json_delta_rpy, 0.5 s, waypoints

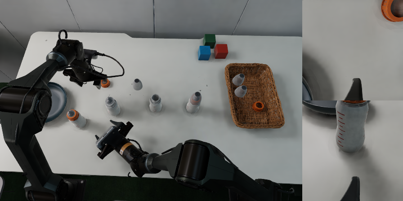R 224 204 58, 59 70 -40, 77 -63 3, 73. L 400 280 104, -1 0 -100, -14 -99 0, 68. Camera -4 1 858, 41 4 -91, 4 -100 -2

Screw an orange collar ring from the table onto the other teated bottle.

{"right": {"position": {"x": 60.1, "y": -62.5, "z": 8.0}, "rotation": {"roll": 7.4, "pitch": -3.1, "yaw": -9.2}, "grip": 0.75}, "left": {"position": {"x": 63.3, "y": -27.8, "z": -37.5}, "rotation": {"roll": 0.1, "pitch": -1.0, "yaw": 14.3}, "grip": 0.71}}
